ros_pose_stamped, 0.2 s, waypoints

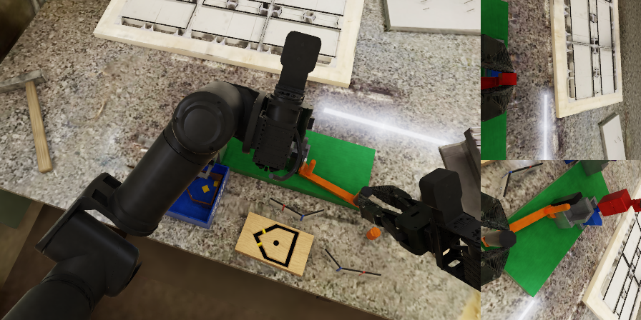R 482 -133 93, 52 53 -67, 72 -70 0, 22. L 582 59 197, 69 -1 -72, -3 -100 -2, 16. Camera 168 42 796, 41 12 -90, 27 -96 0
right_pose: {position: {x: 0.4824, y: -0.1333, z: 0.0931}, orientation: {x: -0.842, y: -0.356, z: -0.375, w: 0.156}}
right_gripper: {position: 0.0222}
left_pose: {position: {x: 0.5817, y: 0.0588, z: 0.1973}, orientation: {x: -0.927, y: 0.019, z: -0.375, w: 0.002}}
left_gripper: {position: 0.0159}

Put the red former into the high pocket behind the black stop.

right_pose: {position: {x: 0.4816, y: -0.1324, z: 0.0911}, orientation: {x: -0.843, y: -0.355, z: -0.372, w: 0.158}}
right_gripper: {position: 0.0000}
left_pose: {position: {x: 0.5660, y: 0.0278, z: 0.1970}, orientation: {x: -0.926, y: 0.023, z: -0.378, w: -0.007}}
left_gripper: {position: 0.0000}
